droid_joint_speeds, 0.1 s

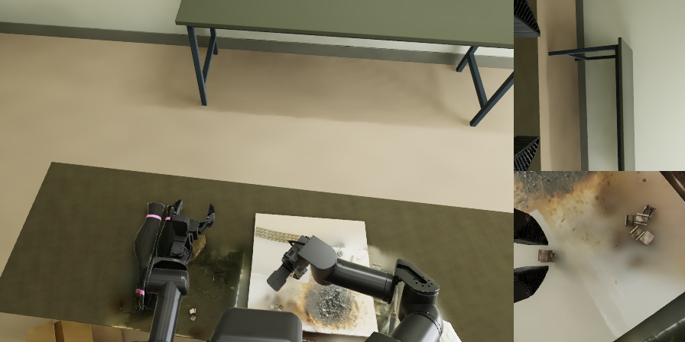R joints -51 -44 85 -109 33 20 75, 351 -132 66, 0 0 -100, 67 74 0, 24. L joints -2 10 -4 -91 7 12 -4, 594 224 148, 96 -14 -26, -15 -99 -1, 105. Camera 27 4 1374, 50 0 -87, 0 -100 1

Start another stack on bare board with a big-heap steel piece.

[0.21, -0.07, 0.09, -0.59, 0.33, 0.67, 0.17, 0.76, 0.00, 0.00, 0.00, 0.00, 0.00, 0.00, 0.00, 0.00]
